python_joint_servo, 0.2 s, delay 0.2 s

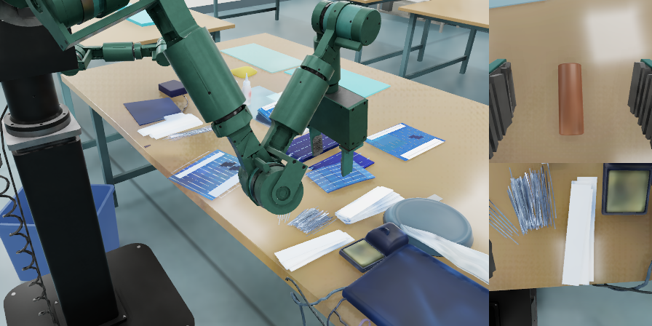R joints -77 63 114 -120 32 128 9, 430 -436 231, 21 4 -98, 2 -100 -4, 80. L joints 61 94 -80 -61 13 58 -28, 569 324 42, 58 -3 -82, -5 -100 0, 56. Camera -124 -987 681, 45 73 -52, 85 -53 0
right.servo_j([-1.336, 1.097, 1.991, -2.095, 0.551, 2.235, 0.149])
right.gripper.move(0.080)
left.servo_j([1.062, 1.639, -1.397, -1.070, 0.228, 1.015, -0.485])
left.gripper.move(0.056)

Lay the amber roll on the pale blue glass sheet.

right.gripper.move(0.079)
left.servo_j([1.068, 1.640, -1.399, -1.030, 0.237, 0.962, -0.496])
